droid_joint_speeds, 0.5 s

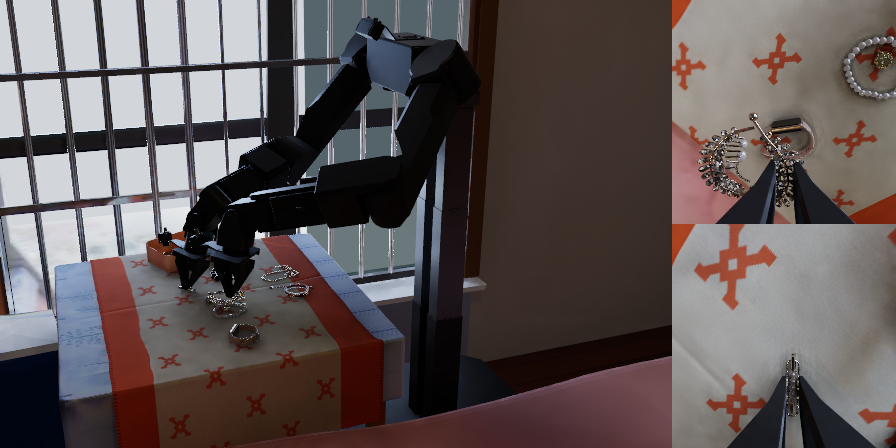R joints -46 -9 39 -37 -75 -64 24, 667 -33 14, 29 -2 -96, -68 -71 -19, 9. L joints 53 -38 -72 74 59 -6 -69, 614 240 108, 14 -4 -99, -66 -75 -6, 12. Torso joints 40. Base. Camera 910 1699 795, -32 -88 -34, -94 34 0

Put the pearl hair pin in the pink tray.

[0.00, 0.00, 0.00, 0.00, 0.00, 0.00, 0.00, 0.98, 0.00, 0.00, 0.00, 0.00, 0.00, 0.00, 0.00, 0.96, 0.000, 0.000, 0.000, 0.000]
